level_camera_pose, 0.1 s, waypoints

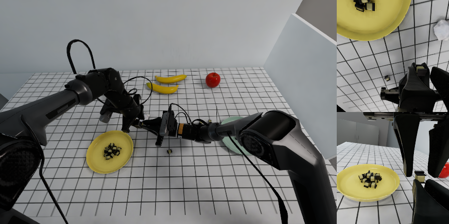R -106 492 331, -98 4 19, 18 -14 97, 12. L -121 468 330, 20 97 10, 19 -13 97, 30. Camera 583, -2 78 63, 100 3 0
R474623333402504519518486597012 L470617333520597510519487597030

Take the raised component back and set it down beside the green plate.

R477623333402504519518486597000 L469613332520597510519486597030
